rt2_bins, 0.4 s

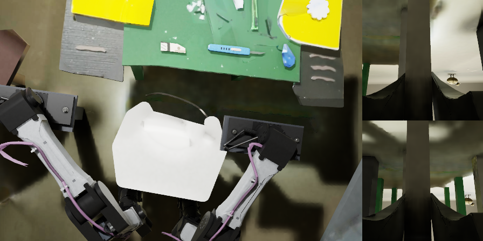R -204 -168 139, 46 6 -88, -12 99 1, 30. L -183 52 209, 40 5 -91, -12 99 1, 30. Camera -1 2 1374, 2 -9 -100, 13 -99 9

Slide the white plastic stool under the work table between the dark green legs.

0 157 130 128 128 124 117 255 164 129 129 129 126 118 255
